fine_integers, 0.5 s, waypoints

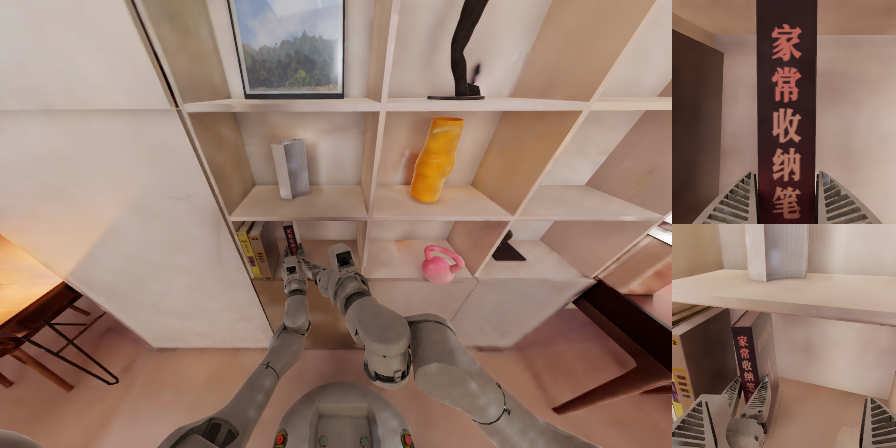R 465 67 298, 88 34 -35, 36 -93 0, 119. L 665 214 146, 98 21 -1, 21 -98 6, 46. Base. Camera 52 25 717, 81 1 -59, 0 -100 0
46457,6738,29815,-23770,-4401,-16579,11899,66506,21449,14576,-21348,-2964,-21382,4614,0,0,0

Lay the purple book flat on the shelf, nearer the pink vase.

46619,6650,29838,-23757,-4449,-16660,11887,64778,19727,15474,-22121,-5074,-22550,44,-1,0,0
